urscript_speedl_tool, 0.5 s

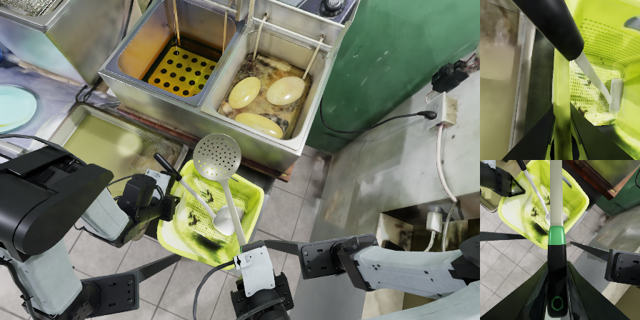R 63 533 -75, -11 92 38, 95 -2 31, 26. L -152 737 109, 41 84 36, 91 -32 -27, 12. Camera 801, 7 95 31, 100 -7 0

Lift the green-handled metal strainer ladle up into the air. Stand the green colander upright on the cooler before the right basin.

speedl(in_tool([0.000, 0.000, 0.000, 0.00, 0.00, 0.00]), a=5) # right
rq_move(255) # right
speedl(in_tool([0.000, 0.000, -0.001, 0.00, 0.01, 0.00]), a=5) # left
rq_move(140) # left
